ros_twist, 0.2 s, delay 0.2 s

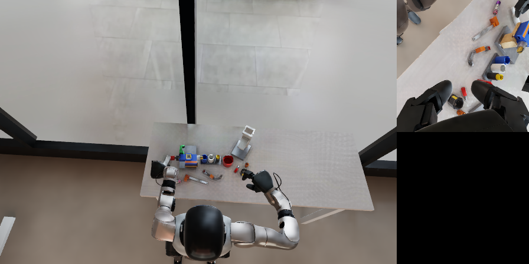R 251 -195 160, 16 57 -81, 64 56 52, 25, tips -12 66 128, -12 99 125, -47 42 59. L 356 225 34, 53 -15 -84, 27 96 1, 33, tips 7 63 125, 8 104 132, 45 42 56. Camera -99 14 1254, 48 3 -88, 6 -100 1

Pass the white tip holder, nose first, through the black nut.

right_twist: {linear: {x: 0.000, y: 0.000, z: 0.000}, angular: {x: 0.00, y: 0.00, z: 0.00}}
right_gripper: {position: 0.032}
right_thumb: {thumb_x: 0.000, thumb_y: 0.000, thumb_z: 0.000}
right_index: {index_x: 0.000, index_y: 0.000, index_z: 0.000}
right_middle: {middle_x: 0.000, middle_y: 0.000, middle_z: 0.000}
left_twist: {linear: {x: 0.017, y: -0.002, z: -0.031}, angular: {x: 0.00, y: 0.00, z: 0.00}}
left_gripper: {position: 0.040}
left_thumb: {thumb_x: 0.000, thumb_y: 0.000, thumb_z: 0.000}
left_index: {index_x: 0.000, index_y: 0.000, index_z: 0.000}
left_middle: {middle_x: 0.000, middle_y: 0.000, middle_z: 0.000}
